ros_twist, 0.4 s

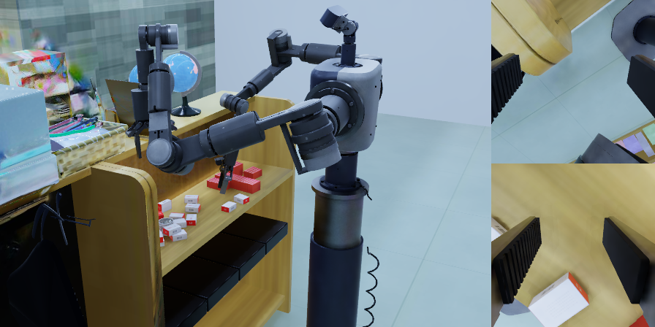R 493 -148 57, 21 13 -97, 55 -84 1, 47. L 462 385 371, -2 -1 -100, -68 -73 2, 74. Camera -329 1657 883, 35 -87 -34, -93 -37 0

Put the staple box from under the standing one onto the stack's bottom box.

right_twist: {linear: {x: 0.171, y: 0.058, z: 0.006}, angular: {x: 0.27, y: -0.56, z: -0.61}}
right_gripper: {position: 0.048}
left_twist: {linear: {x: 0.000, y: 0.000, z: 0.000}, angular: {x: 0.00, y: 0.00, z: 0.00}}
left_gripper: {position: 0.074}
